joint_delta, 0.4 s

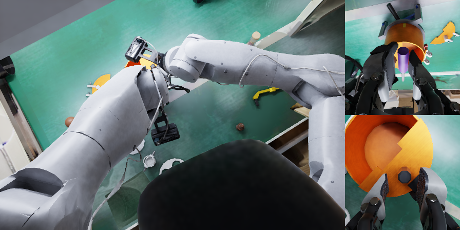R joints -5 -57 4 -92 -12 19 59, 510 -47 207, 37 32 -87, 66 -75 0, 39. L joints -63 -96 54 -100 76 -27 28, 387 9 291, 15 -7 -99, 6 100 -6, 13. Camera 192 19 1037, 18 -7 -98, -37 -93 0

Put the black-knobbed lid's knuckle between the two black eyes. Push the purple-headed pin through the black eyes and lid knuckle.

R493621536424522396443501 L500500500500500500500487
